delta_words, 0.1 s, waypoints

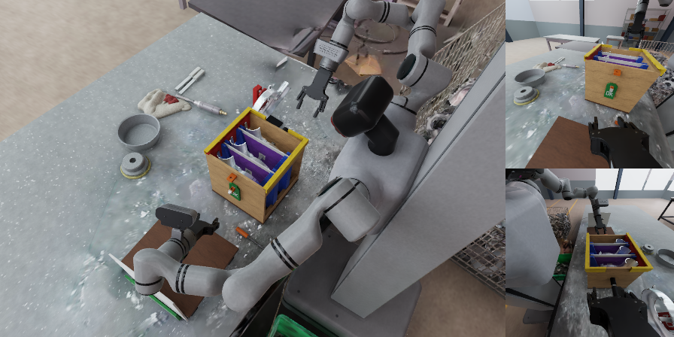R 182 818 782, -38 77 -52, -81 0 59, 59. L -138 939 443, 25 66 71, 96 -5 -29, 54. Camera 1090, 0 83 56, 100 0 0

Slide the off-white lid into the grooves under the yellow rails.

R left 1 near 1 tipaway 0 open 1 L left 20 up 20 near 40 tipnear 2 ccw 10 tipleft 1 open 1
